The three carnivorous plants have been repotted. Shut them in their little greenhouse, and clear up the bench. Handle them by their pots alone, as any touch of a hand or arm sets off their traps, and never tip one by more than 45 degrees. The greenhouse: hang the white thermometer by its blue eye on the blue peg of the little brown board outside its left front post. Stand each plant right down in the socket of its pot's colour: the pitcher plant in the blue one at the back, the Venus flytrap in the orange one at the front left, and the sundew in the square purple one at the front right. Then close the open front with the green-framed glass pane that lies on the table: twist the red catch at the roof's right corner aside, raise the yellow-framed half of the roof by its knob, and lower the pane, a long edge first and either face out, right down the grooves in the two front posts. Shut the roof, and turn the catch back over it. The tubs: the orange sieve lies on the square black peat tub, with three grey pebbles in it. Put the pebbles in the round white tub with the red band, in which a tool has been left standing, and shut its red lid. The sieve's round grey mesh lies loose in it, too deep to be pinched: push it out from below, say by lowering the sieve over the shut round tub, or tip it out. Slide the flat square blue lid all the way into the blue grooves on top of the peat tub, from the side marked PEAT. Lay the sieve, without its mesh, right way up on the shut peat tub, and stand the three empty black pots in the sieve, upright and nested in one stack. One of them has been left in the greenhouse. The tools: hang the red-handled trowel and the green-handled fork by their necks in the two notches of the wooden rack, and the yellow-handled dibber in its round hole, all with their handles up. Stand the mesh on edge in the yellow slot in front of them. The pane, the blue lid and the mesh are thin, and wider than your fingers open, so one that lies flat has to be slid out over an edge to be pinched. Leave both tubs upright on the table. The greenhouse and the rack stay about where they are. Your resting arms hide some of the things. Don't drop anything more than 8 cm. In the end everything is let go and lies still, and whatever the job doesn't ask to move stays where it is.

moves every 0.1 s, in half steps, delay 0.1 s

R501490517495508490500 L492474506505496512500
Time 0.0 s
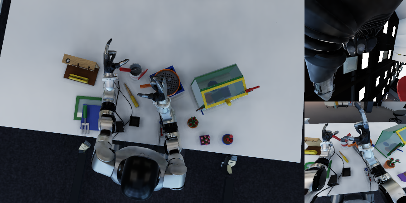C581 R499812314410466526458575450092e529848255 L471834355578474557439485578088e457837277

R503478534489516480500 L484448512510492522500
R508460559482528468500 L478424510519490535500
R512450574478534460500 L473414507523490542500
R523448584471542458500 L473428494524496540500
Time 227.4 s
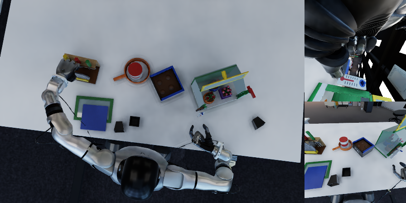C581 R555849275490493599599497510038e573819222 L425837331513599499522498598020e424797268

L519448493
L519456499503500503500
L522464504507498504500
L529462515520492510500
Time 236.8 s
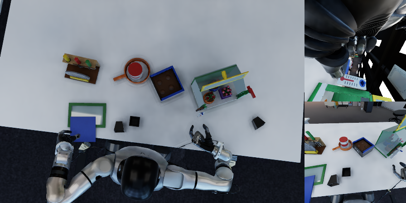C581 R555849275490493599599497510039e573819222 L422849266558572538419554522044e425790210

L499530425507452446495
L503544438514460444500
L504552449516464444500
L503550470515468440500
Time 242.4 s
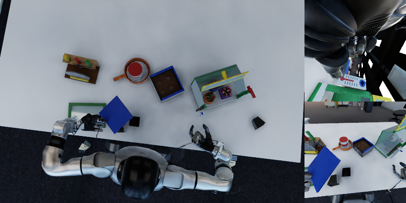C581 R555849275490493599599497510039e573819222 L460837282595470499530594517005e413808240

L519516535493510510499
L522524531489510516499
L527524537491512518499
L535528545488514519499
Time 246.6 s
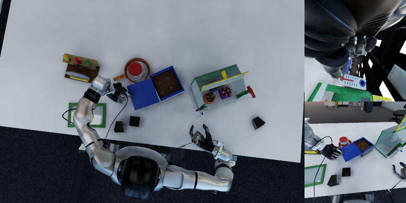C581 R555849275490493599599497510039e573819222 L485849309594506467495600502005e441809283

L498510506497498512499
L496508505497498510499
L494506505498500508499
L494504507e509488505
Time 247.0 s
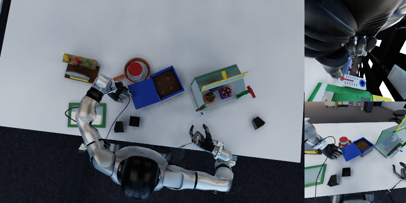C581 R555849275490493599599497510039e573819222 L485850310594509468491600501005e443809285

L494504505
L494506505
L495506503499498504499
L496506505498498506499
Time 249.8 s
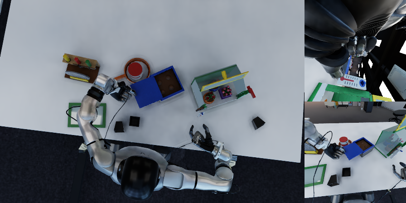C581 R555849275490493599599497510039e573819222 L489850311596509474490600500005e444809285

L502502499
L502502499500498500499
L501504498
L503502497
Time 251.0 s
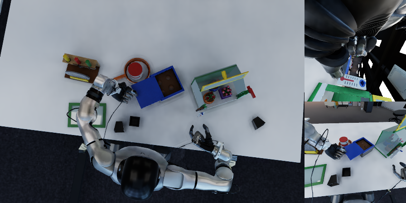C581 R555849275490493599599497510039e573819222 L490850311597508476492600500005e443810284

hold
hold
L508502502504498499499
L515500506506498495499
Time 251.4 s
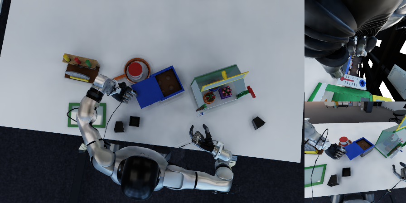C581 R555849275490493599599497510039e573819222 L490850311597508476491600500005e443811284

L522502511506498495499
L527500514
L527500514
L523500515
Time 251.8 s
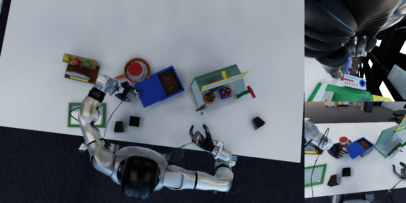C581 R555849275490493599599497510039e573819222 L493850312597508477493600502005e445811285

L514500510
L507500506
hold
hold
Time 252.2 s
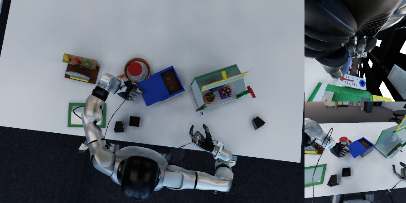C581 R555849275490493599599497510039e573819222 L496850313597507477493600502005e448811286

hold
L499500502502500501531
L499500502500500500531
L499498502501500498518
hold
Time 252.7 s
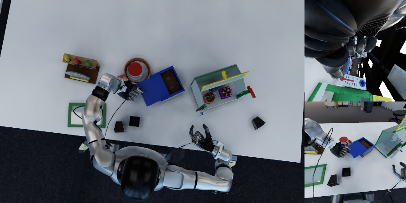C581 R555849275490493599599497510039e573819222 L496851313597508477492600502026e448811286

hold
hold
hold
hold
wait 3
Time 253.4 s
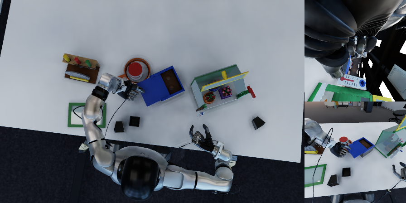C581 R555849275490493599599497510039e573819222 L496850314597507477493600503027e448811286

L491500502
L480500505
L473502507
L471502508
L474498505508506502500
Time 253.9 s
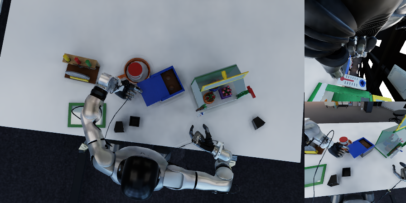C581 R555849275490493599599497510039e573819222 L493850314597506477494600502027e447811286

L473498500516512503500
L473492492534528504500
L473490484549542504500
L480488477559552505507
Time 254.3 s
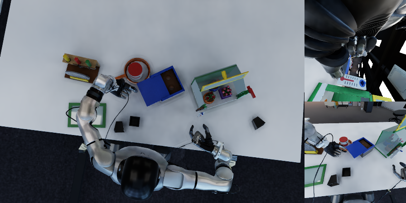C581 R555849275490493599599497510039e573819222 L487849314595511470494599515027e442809284

L484486477563556504507
L489482480566556503508
L495482482566556503506
L500482485566554503508
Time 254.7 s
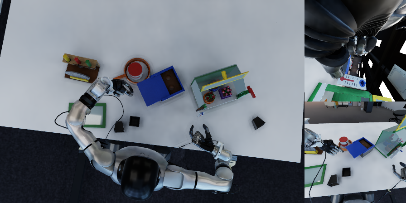C581 R555849275490493599599497510039e573819222 L483846311581529450501586552033e434805279

L506482485566554501506
L512486487568552501505
L518488489568552501500
L522494490568550503500
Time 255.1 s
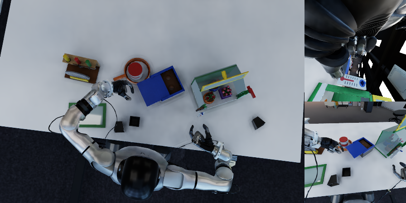C581 R555849275490493599599497510039e573819222 L483844308564551443520560577039e429803275

L523498492568546503500
L521506494562540503500
L519510493553536503500
L516510496544530505500
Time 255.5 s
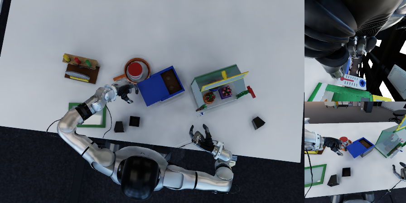C581 R555849275490493599599497510039e573819222 L486844306548573451541530586039e427803273

L513510498539524503500
L509508498529516502500
L507506498520512502500
L504502499512508501500
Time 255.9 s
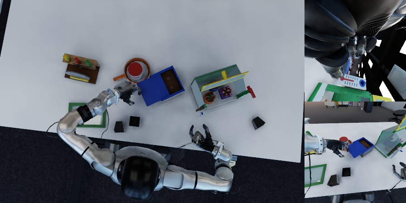C581 R555849275490493599599497510039e573819222 L488846305541583461552514584039e426804273

L502500501506504500500
hold
hold
hold
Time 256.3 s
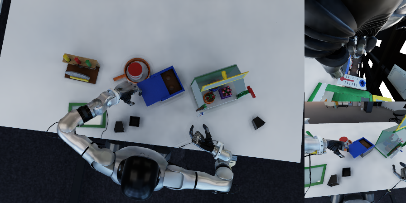C581 R555849275490493599599497510039e573819222 L488847305540584463554511583039e426804273

hold
hold
hold
hold
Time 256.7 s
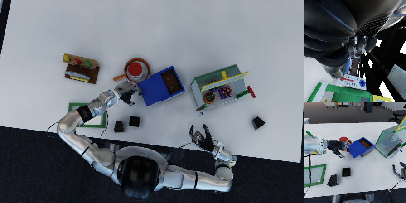C581 R555849275490493599599497510039e573819222 L488847305540584463554511583039e426804273

hold
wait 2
L500514494
L498528487
L509526492507500496500
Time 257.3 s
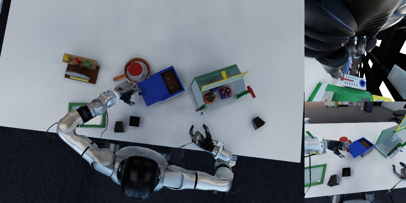C581 R555849275490493599599497510039e573819222 L488848305540584464554510584039e426805273

L520516502513502491500
L528506510516502488500
L531504515517500486500
L531504515517500486500
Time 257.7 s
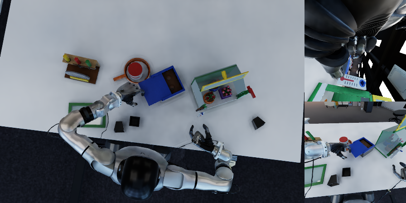C581 R555849275490493599599497510039e573819222 L492850305545584470555500584039e427808273

L533504516518500487500
L532504518518500489500
L530506519518500489500
L529508521515498490500
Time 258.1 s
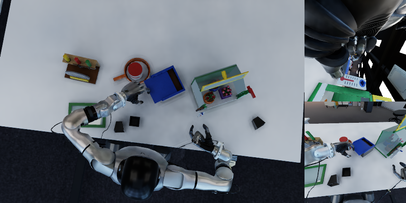C581 R555849275490493599599497510039e573819222 L498850308553582479555486583039e429811276

L529508521515498490500
L527506516512500493500
L522506517510500495500
L512506510
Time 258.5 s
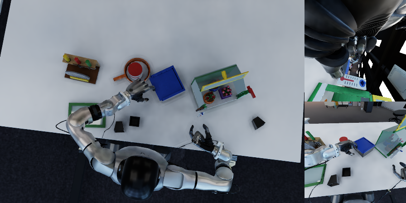C581 R555849275490493599599497510039e573819222 L503851311558580485553476581039e433815278

L507504504
hold
hold
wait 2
L493482504499496502500
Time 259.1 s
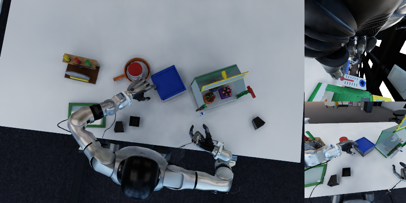C581 R555849275490493599599497510039e573819222 L505851312559580487553474581039e434815278

L487462509497494503500
L456442516493476504500
L431430522488458505500
L408442529485442508500
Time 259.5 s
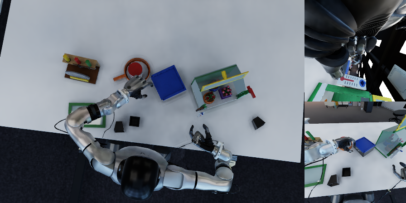C581 R555849275490493599599497510039e573819222 L499845315557582492546477586039e431811277

L408456531482436511500
L406484537480432513500
L405504541481428515500
L415528542481430515500
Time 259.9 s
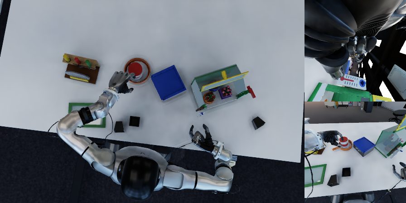C581 R555849275490493599599497510039e573819222 L483839321552585504511488599039e427804273

L423538542482434518500
L434544539487444517500
L446546536489452516500
L461536528492464512500
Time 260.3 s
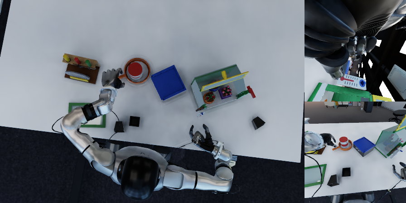C581 R555849275490493599599497510039e573819222 L472846328540591512477498597039e430806276

L470528523495474509500
L479514515498484506500
L488506507499492502500
L493500502
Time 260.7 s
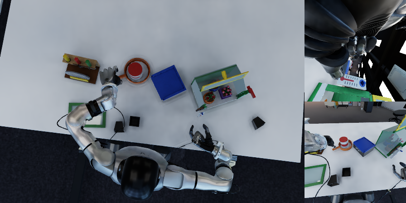C581 R555849275490493599599497510039e573819222 L468851331534593514464499593039e433809279

L496498501
L496498501
L498498501
L498496501
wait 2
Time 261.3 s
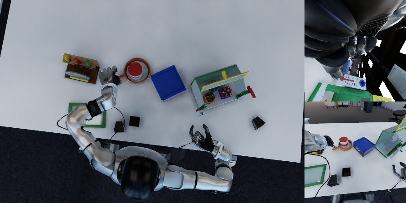C581 R555849275490493599599497510039e573819222 L467851331534593514463500593039e433809279

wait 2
L505514504
L509528505
L512538508
L508540507
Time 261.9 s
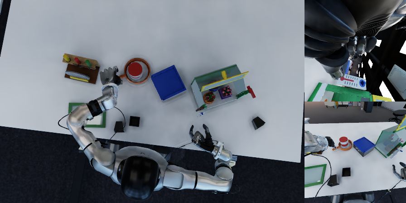C581 R555849275490493599599497510039e573819222 L469854331534593514463500593039e434811280

L508536507
L507532506
L503520505
L499510502
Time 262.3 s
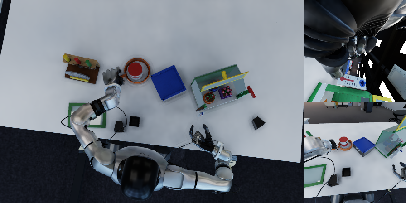C581 R555849275490493599599497510039e573819222 L470859332534593514462500593039e436814280

L500504500501502502460
L500504500501502502460
L500504500499502502485
L500504500499502502490
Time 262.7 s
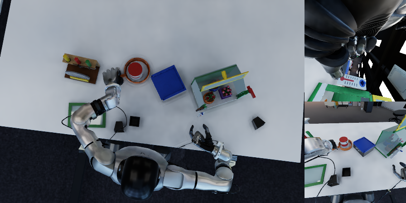C581 R555849275490493599599497510039e573819222 L470860333534593514462499593013e437815280

L501504498499500502490
L501504498499500502490
hold
hold
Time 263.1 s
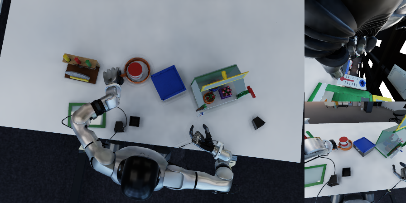C581 R555849275490493599599497510039e573819222 L471860333534593515463499593013e437815281

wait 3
L496480491
L494458486
L498440487
L507426498
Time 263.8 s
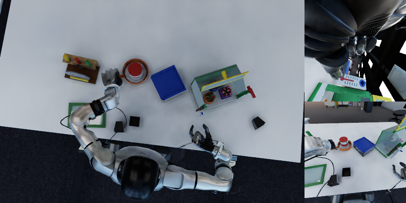C581 R555849275490493599599497510039e573819222 L469857331531594513462500592014e436812280

L508422502504502495490
L503424503
L504426501
L504428501
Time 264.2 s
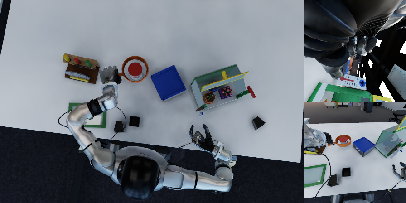C581 R555849275490493599599497510039e573819222 L469845331532594513462500593014e435806280

L521442498504508499490
L542456493506518500490
L579472486506532500490
L612476480507540498490
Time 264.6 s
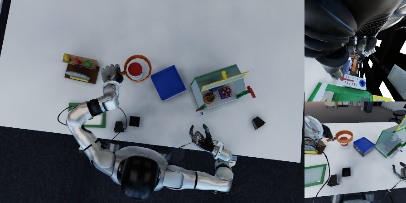C581 R555849275490493599599497510039e573819222 L474836330533594512469499595014e437800281

L623488479506540495490
L613498483504532495490e560492524
L590506491501522496490e555496518
L574512495499514496490
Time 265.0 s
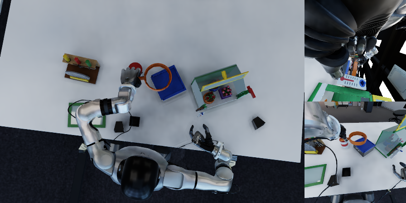C581 R555849275490493599599497510039e573819222 L494836325535594504492499600014e446800285

L550512500501508498490
L536504504504504499490
L519496508507502498490
L510490509507500498490
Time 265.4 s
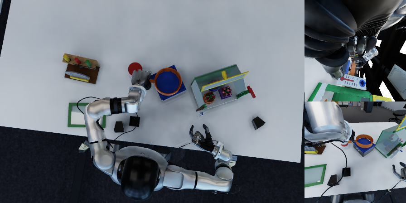C581 R555849275490493599599497510039e573819222 L503840323535594499498501600014e453801287

L504486509506500495490
L504488507
L504488507506500495490
L504488507505500497490
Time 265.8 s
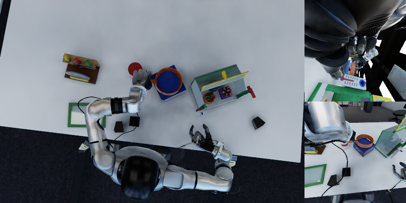C581 R555849275490493599599497510039e573819222 L504840323535594500498500600014e454801287

L503488505
L503492503
L502496501
L502496501
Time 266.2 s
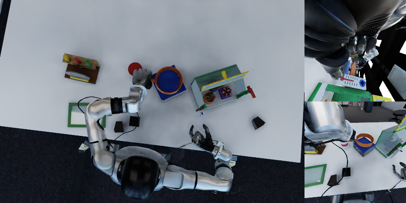C581 R555849275490493599599497510039e573819222 L504839324535593502498499600014e454801287

hold
hold
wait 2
L500514500
L500526500501502498490
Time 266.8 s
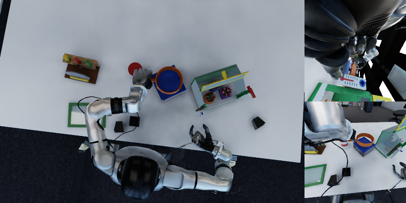C581 R555849275490493599599497510039e573819222 L504839324536593502498498600014e454801287

L501534498
L501534498501502496490
L501524498
L503512497
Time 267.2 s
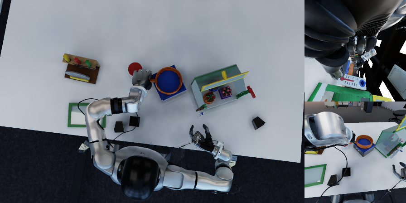C581 R555849275490493599599497510039e573819222 L504844324538593503497498600014e453805287

L503504497500502500524
L501504496499502502524
L501504496499502502516
L501504496
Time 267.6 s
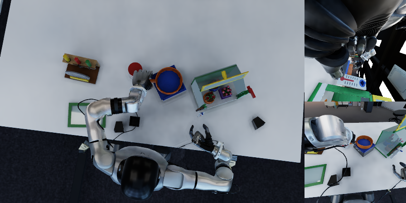C581 R555849275490493599599497510039e573819222 L504844324538592503498497600028e453805287

L501504496
L501504498
hold
hold
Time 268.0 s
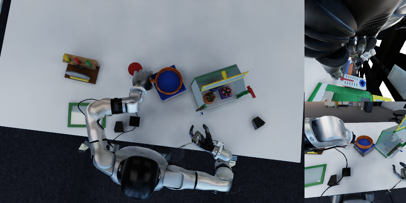C581 R555849275490493599599497510039e573819222 L504845324537593503498498600029e453805287

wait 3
L496482499
L492464500
L486452498
L485452496499502498500
